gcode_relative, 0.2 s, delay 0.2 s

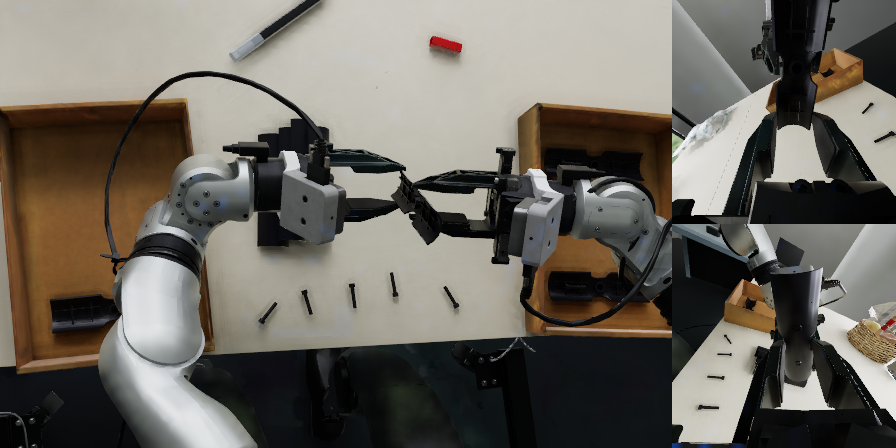R 274 -9 155, 7 98 -17, 89 2 45, 25. L 294 9 116, 1 -100 -2, -87 0 -49, 32. Camera 161 223 847, 13 -21 -97, -2 -98 21

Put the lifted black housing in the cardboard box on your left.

T1 G91 G1 X0.1 Y-1.7 Z0.7 A-0.3 B-0.2 C0.2 S36.1
T2 G91 G1 X-1.1 Y0.9 Z-0.9 A0.4 B0.1 C-0.1 S23.4
